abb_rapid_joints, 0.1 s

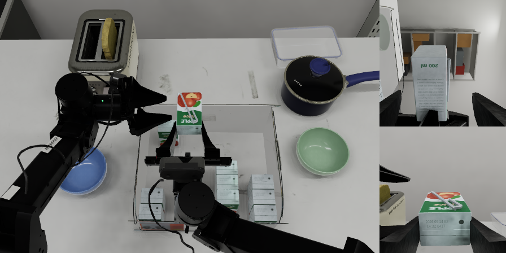R joints 62 102 66 45 60 -11, 348 14 253, 99 -3 11, -3 -100 3, 50. L joints -10 102 75 35 80 -95, 388 68 259, -2 -100 0, 2 -1 100, 70. Camera -24 6 898, 50 1 -87, 0 -100 -1
T_ROB_R: MoveAbsJ [62.3,101.5,66.0,44.8,60.3,-10.6], vmax, fine, tool0;
T_ROB_R: g_MoveTo 50.0;
T_ROB_L: MoveAbsJ [-10.0,101.8,75.2,34.9,80.2,-95.3], vmax, fine, tool0;
T_ROB_L: g_MoveTo 69.8;

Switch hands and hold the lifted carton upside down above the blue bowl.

T_ROB_R: MoveAbsJ [62.3,101.3,66.1,47.4,59.6,-12.0], vmax, fine, tool0;
T_ROB_R: g_MoveTo 38.9;
T_ROB_L: MoveAbsJ [-9.9,102.1,75.4,36.8,80.4,-97.5], vmax, fine, tool0;
T_ROB_L: g_MoveTo 69.5;
